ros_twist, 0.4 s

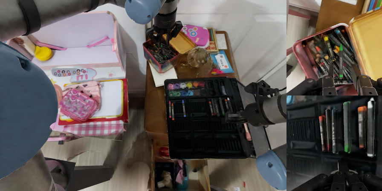R 316 -242 32, 0 43 -90, 14 -90 -42, 0. L 587 24 125, 0 0 -100, 37 -93 0, 29. Camera 123 -7 670, 37 13 -92, 15 -98 -8

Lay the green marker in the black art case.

right_twist: {linear: {x: 0.000, y: 0.000, z: 0.000}, angular: {x: 0.00, y: 0.00, z: 0.00}}
right_gripper: {position: 0.000}
left_twist: {linear: {x: -0.002, y: -0.002, z: -0.007}, angular: {x: 0.00, y: 0.00, z: 0.00}}
left_gripper: {position: 0.015}
